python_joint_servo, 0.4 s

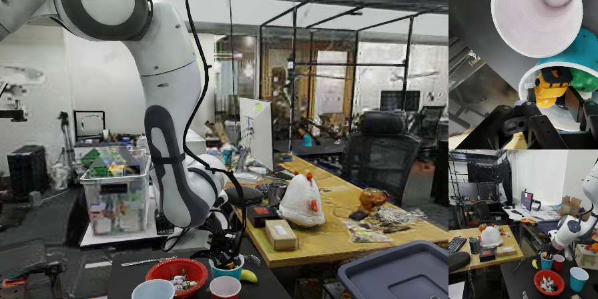R joints -10 52 10 -108 -124 163 88, 611 27 112, 49 -16 -86, -34 87 -36, 39. Camera 173 -566 573, 56 80 -20, 82 -58 0
arm.servo_j([-0.170, 0.903, 0.167, -1.881, -2.171, 2.837, 1.541])
arm.gripper.move(0.039)

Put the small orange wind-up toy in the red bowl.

arm.servo_j([-0.170, 0.903, 0.167, -1.881, -2.170, 2.837, 1.541])
arm.gripper.move(0.000)
